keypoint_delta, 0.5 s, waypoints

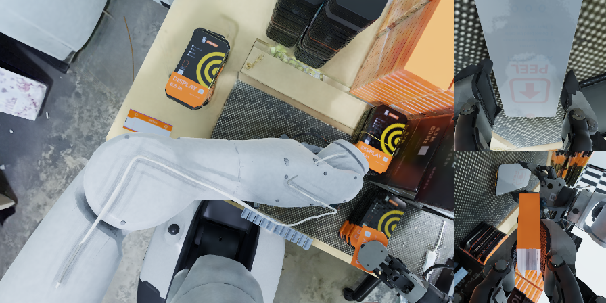R 293 542 -219, -66 48 58, -50 -85 15, 14. L 174 680 -46, 0 100 0, -77 0 -64, 63. Camera 708, 0 100 -3, 100 0 0

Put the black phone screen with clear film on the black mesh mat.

R500500500497496500502503499 L503511499510500508493500493
